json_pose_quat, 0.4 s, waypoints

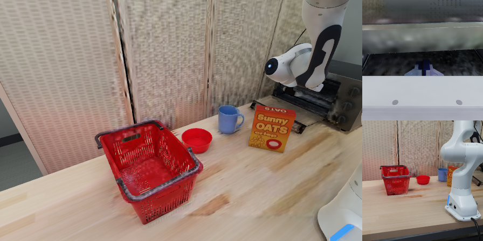R 426 -514 145, -14 -90 -42, -99 15 1, 0. Camera 6 478 502, 72 -45 -53, -54 -84 -2
{"arm": {"position": [0.426, -0.514, 0.145], "rotation": [0.413, 0.549, -0.638, 0.348], "gripper": 0.000}}

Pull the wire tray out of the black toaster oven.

{"arm": {"position": [0.429, -0.530, 0.130], "rotation": [0.407, 0.552, -0.636, 0.353]}}
